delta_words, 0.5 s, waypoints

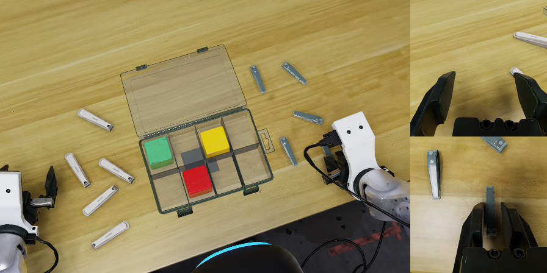R 219 906 228, -22 81 54, 93 0 38, 19. L -283 854 192, -3 48 88, 100 8 0, 67. Camera 918, 0 96 28, 100 0 0

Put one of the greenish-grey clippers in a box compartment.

R up 9 near 2 tipaway 0 close 19 L right 32 down 1 near 19 tipnear 10 cw 16 tipright 1 close 13
